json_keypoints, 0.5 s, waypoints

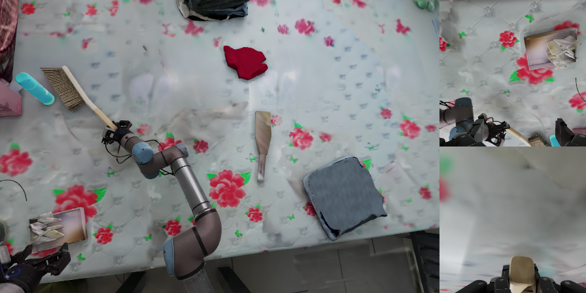R 857 337 52, 57 60 -56, -72 69 0, 28. L 369 372 426, 48 1 -88, -1 100 1, 88. Camera 458 -4 1242, 25 -14 -96, -2 -99 14
{"right": {"points": [788.9, 265.2, 119.2, 874.7, 320.6, 51.8, 840.2, 353.5, 51.8]}, "left": {"points": [312.3, 370.7, 531.4, 368.9, 425.6, 426.1, 369.9, 318.0, 425.6]}}

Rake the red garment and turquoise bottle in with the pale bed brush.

{"right": {"points": [786.4, 262.0, 128.0, 865.2, 329.8, 67.1, 850.7, 343.6, 67.2]}}
